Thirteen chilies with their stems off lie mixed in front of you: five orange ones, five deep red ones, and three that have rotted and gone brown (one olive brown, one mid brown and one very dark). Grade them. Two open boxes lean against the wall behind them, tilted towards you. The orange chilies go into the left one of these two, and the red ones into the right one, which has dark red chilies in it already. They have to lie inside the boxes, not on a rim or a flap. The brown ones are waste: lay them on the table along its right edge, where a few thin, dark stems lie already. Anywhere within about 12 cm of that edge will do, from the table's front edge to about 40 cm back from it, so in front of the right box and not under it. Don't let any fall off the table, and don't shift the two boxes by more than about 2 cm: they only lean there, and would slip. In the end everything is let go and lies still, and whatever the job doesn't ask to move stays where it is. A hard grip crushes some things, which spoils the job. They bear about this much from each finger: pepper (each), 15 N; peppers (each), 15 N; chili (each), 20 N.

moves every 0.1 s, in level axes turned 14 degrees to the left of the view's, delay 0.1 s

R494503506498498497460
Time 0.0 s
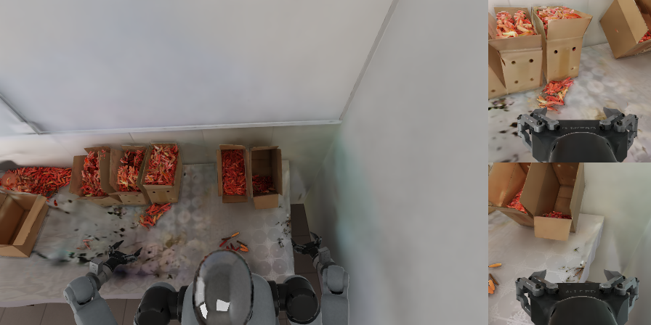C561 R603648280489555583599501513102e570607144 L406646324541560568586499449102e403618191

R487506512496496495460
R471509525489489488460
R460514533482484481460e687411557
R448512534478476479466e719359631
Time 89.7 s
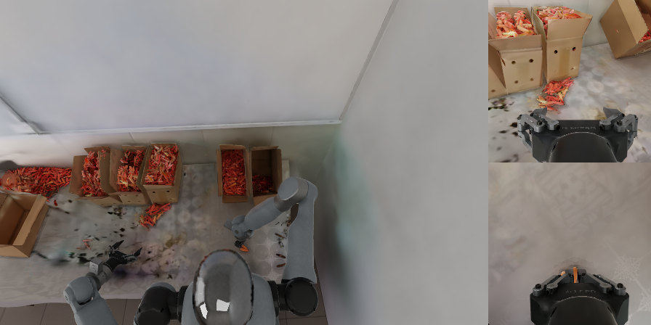C561 R534687300495600500569504572007e586545296 L406646324541560568586499449102e403618191

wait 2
R500493502
R501486505
R503468512
R504454516500499500500e512464486
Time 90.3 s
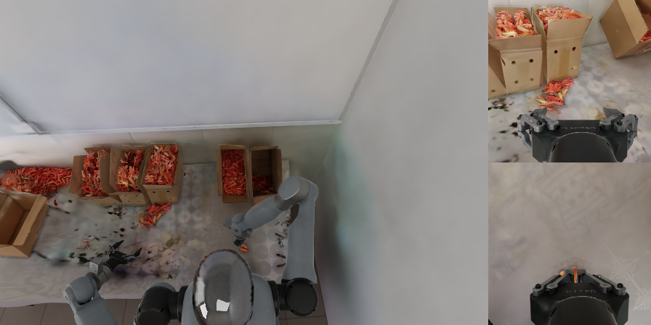C561 R534682302495600499569504572006e587542295 L406646324541560568586499449102e403618191

R503456518502498501500
R502465513503498501500
R503482505e499480494
R500494501e495489498
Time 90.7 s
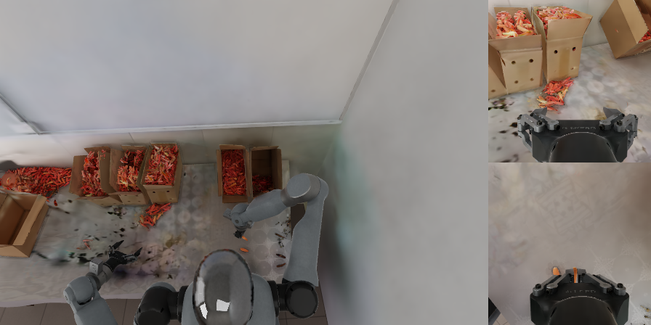C561 R535667308494600501567503574006e590531291 L406646324541560568586499449102e403618191

R502500498
R501500498
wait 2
R501489503
R502479508501499501500
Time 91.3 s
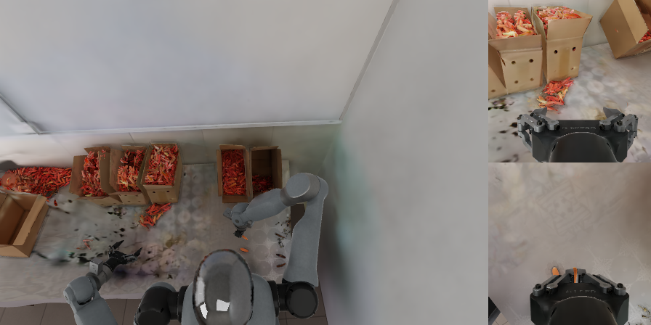C561 R536666308495600501567503574006e589527289 L406646324541560568586499449102e403618191

R504459522505496501500
R506445529507495501500e499451474
R505440539509495502500e494448471
R508444544510494500500
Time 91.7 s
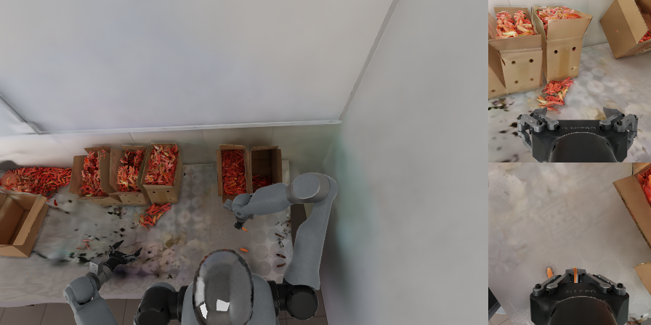C561 R537649316492599507563500578006e591515283 L406646324541560568586499449102e403618191

R507452552510494500500
R503457559510495501500e488477487
R503470566510496501500e480486498
R504480571510496500500
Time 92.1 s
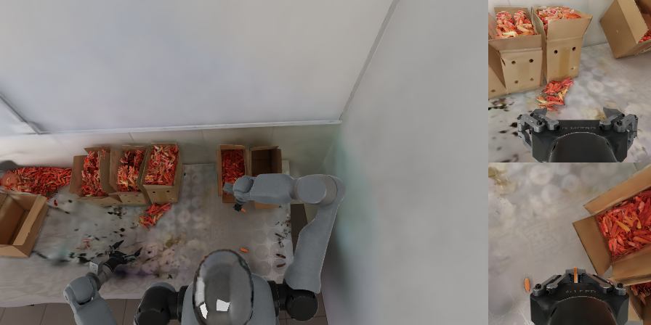C561 R538631336489598518555490583006e588505276 L406646324541560568586499449102e403618191

R504496571508498500500
R502507571508500501500
R502520568507501501500e483531530
R503526566506501501500e483538530
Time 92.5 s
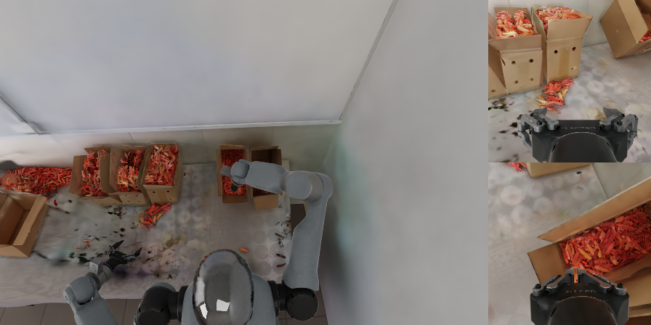C561 R539630364487595530553481583006e582510283 L406646324541560568586499449102e403618191

R505531558503500500500
R507532552
R506524537
R505516525e499527511
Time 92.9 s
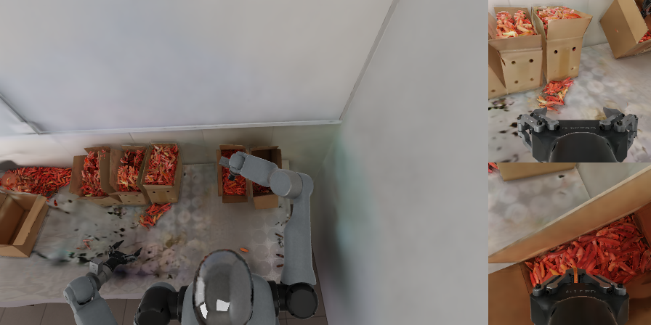C561 R540643385487594532552479583006e575525294 L406646324541560568586499449102e403618191

R502507513501501500518e505516505
R500503505501501501518
R501500502501500500512
hold
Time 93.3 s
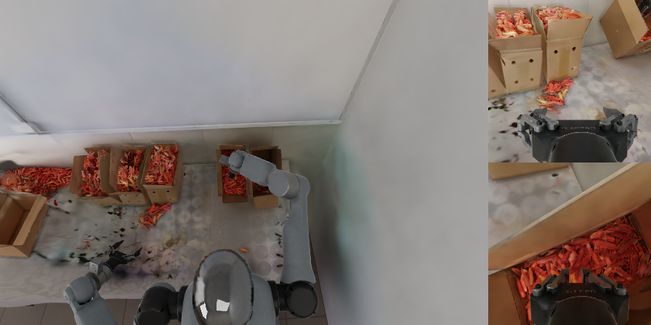C561 R541646389487593534553478582022e575531296 L406646324541560568586499449102e403618191

hold
hold
R499493492
R498486483
R496473464
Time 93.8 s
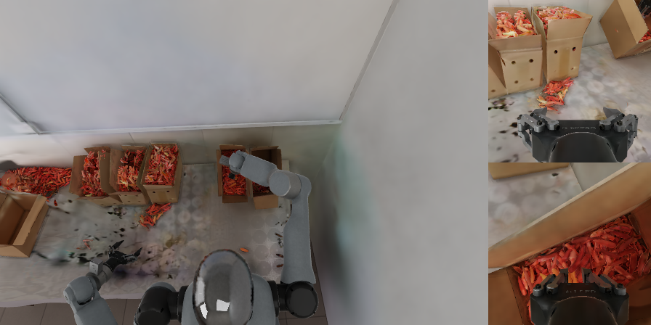C561 R541643387487593534553477582023e578527293 L406646324541560568586499449102e403618191

R495465449
R495467438497499500500
R496473434494499500500
R498484431493499499500
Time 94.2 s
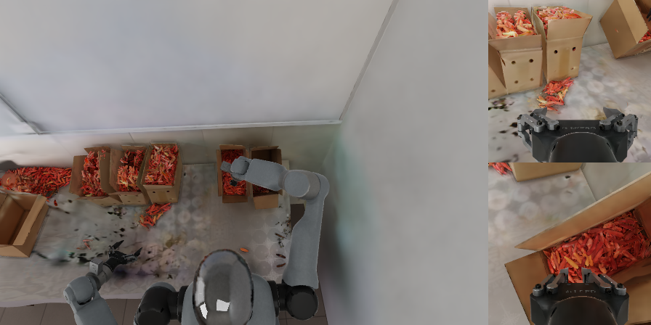C561 R540632368488594532553479582023e584514284 L406646324541560568586499449102e403618191

R499491431493498498500e499464472
R499506429492497497500e490470479
R503516432491497496500
R501529433490497497500
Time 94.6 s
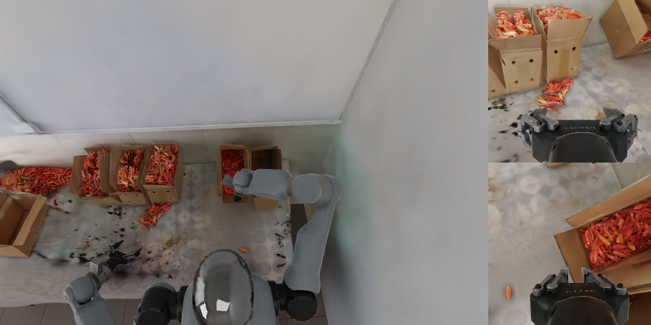C561 R539630341489597522551486585023e585502275 L406646324541560568586499449102e403618191

R499535438490497497500e489499505
R497543442490497497500e484507514
R497547445491496497500
R495551448491497498500
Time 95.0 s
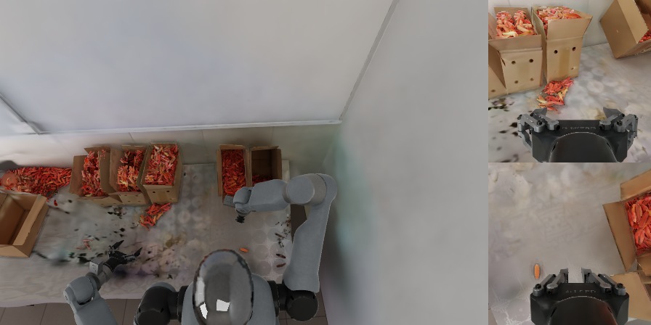C561 R538644318493599509547495588023e581504278 L406646324541560568586499449102e403618191

R494554451491497498500
R494554456493497498500
R494552460495498499500e504552528
R495539471496499499500e513546519
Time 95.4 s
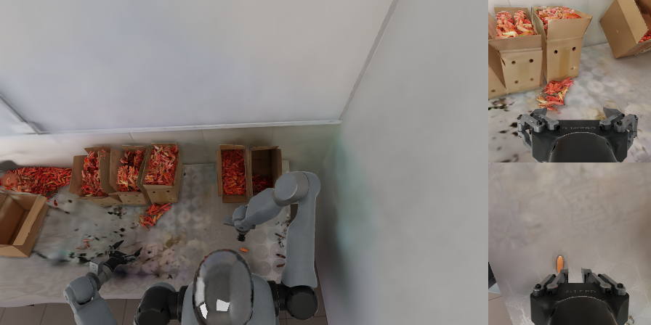C561 R536665302495600500543502590023e577517289 L406646324541560568586499449102e403618191

R495526480
R497511495
R500503499
hold
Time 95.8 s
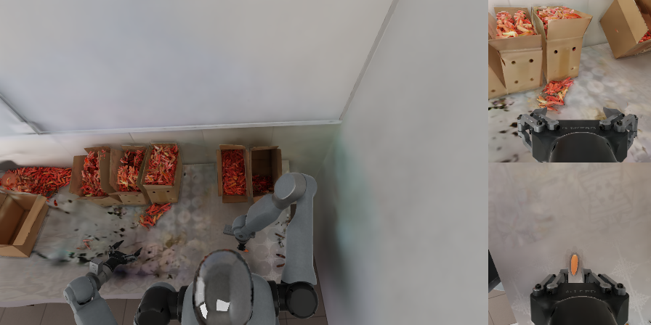C561 R535674295495600497543505590023e580529294 L406646324541560568586499449102e403618191

hold
R501511501501503500500
R501521501501506500500
R501527497499505500500e511534507
R501528499499503500500e514536506
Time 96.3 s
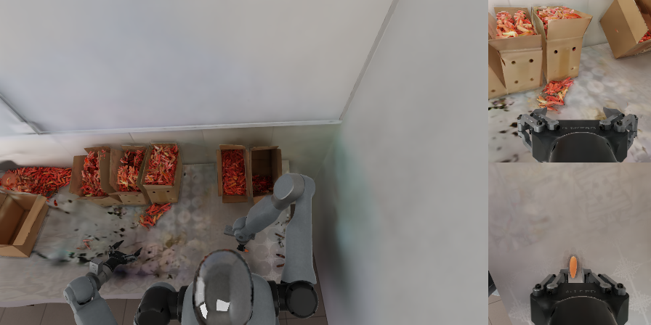C561 R535679295495600498547504588023e580533295 L406646324541560568586499449102e403618191

R499521499
R499513500
R500506501500501500486
R501502500500501500486e504505500
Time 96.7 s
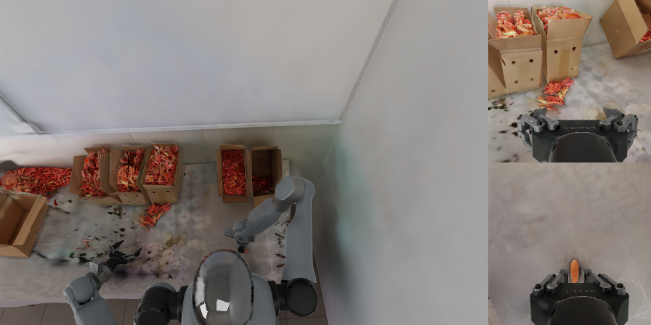C561 R535686295495600498549505587021e583542297 L406646324541560568586499449102e403618191

R500500500500500500490e504503499
R500500500
hold
hold
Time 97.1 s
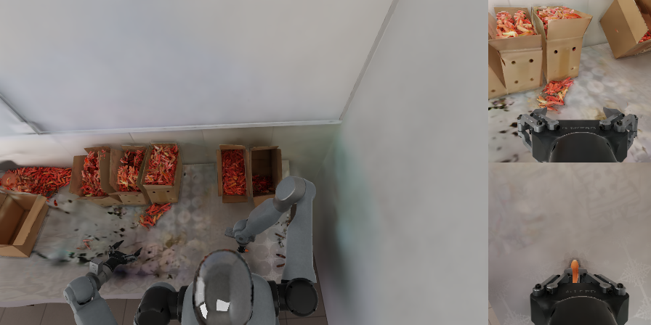C561 R535687295495600498549504587010e584542296 L406646324541560568586499449102e403618191

hold
R500493502
R501486506
R501468515
R501453520
R500456522503500501500
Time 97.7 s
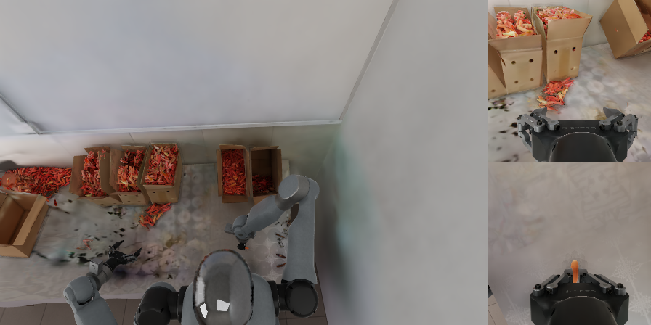C561 R536675299495600497549505587010e585535294 L406646324541560568586499449102e403618191

R500466518503500501500
R501482507e496481494
R499493504e494489498
hold
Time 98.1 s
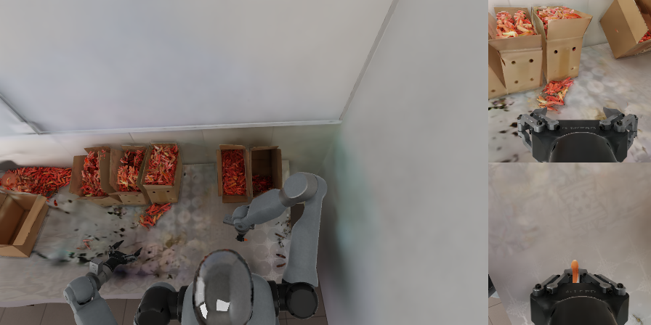C561 R536667304494600499549503587010e587525290 L406646324541560568586499449102e403618191

hold
hold
R501489505501500500500
R501478512502500500500
R500458527505500501500
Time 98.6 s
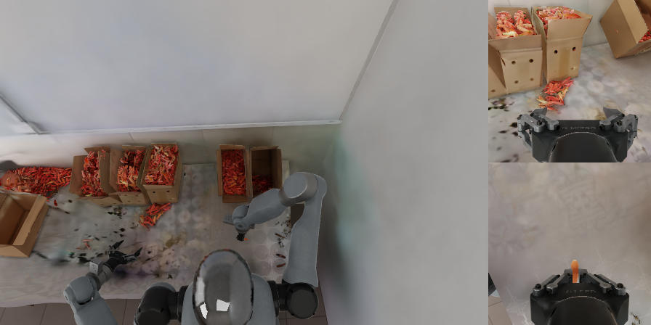C561 R536664305495600500549503587010e586522288 L406646324541560568586499449102e403618191

R500445537507500502500e496453474
R501442548509500502500e491452472
R504444554510500501500
R505452560510501501500
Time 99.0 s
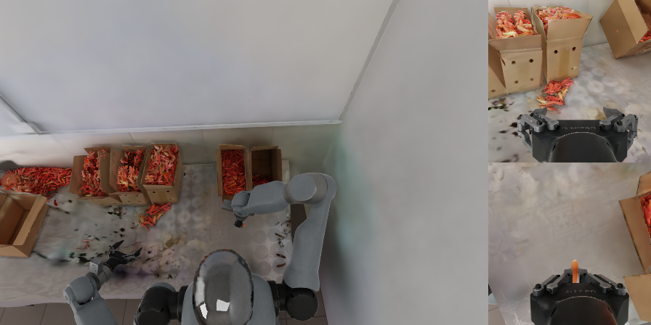C561 R536644319492599508549497587010e585508280 L406646324541560568586499449102e403618191

R504457564510501502500e489480488
R504470569509500502500e483490498
R508479575510500501500
R508495575509501501500
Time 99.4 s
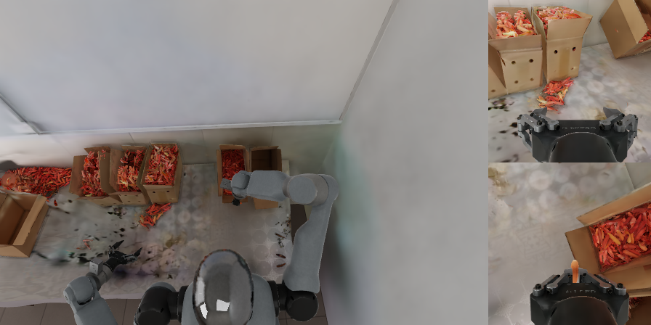C561 R538629344489597521549487586010e582502277 L406646324541560568586499449102e403618191

R508505573508501501500
R508517570506501501500
R510524570506501502500
R510529564504501501500
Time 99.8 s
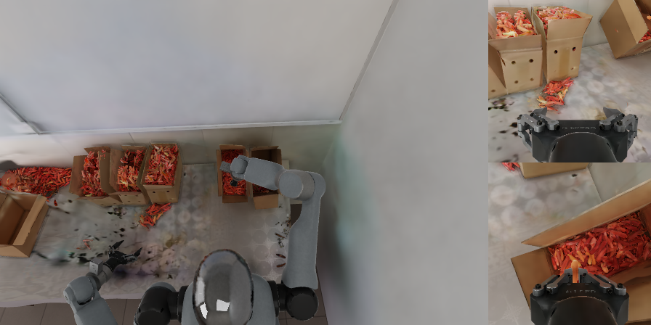C561 R540633373487594531549479584010e578513286 L406646324541560568586499449102e403618191

R511531557
R507522542e495543520
R506514528e502533512
R501506514501501502511
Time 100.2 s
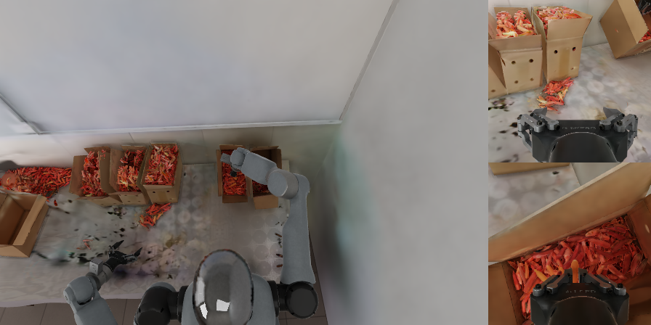C561 R544643391488594533549477584010e574530296 L406646324541560568586499449102e403618191

R501502506501501501511
R500500502500500500508
hold
hold
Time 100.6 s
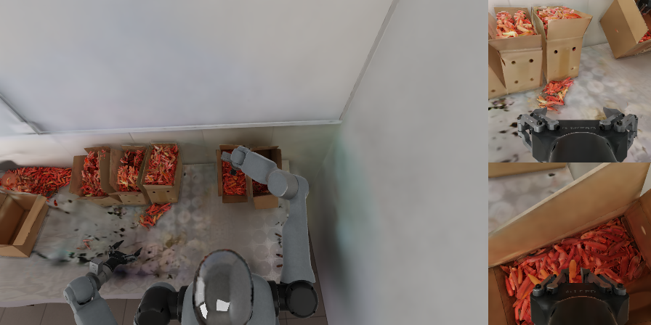C561 R544644394487593534550477583020e575533297 L406646324541560568586499449102e403618191

hold
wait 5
R501489493
R501477487
R499461470
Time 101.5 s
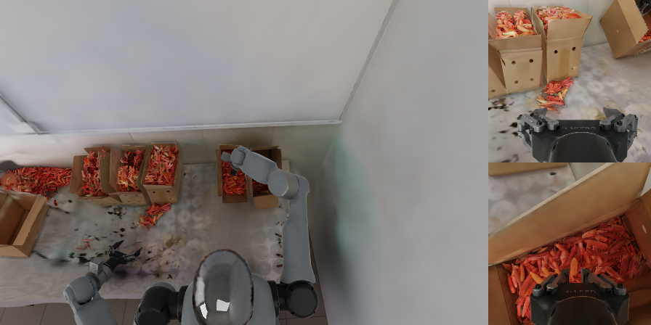C561 R544642392487594533550477584020e576530295 L406646324541560568586499449102e403618191

R496454453
R491462436
R487473429
R484487423
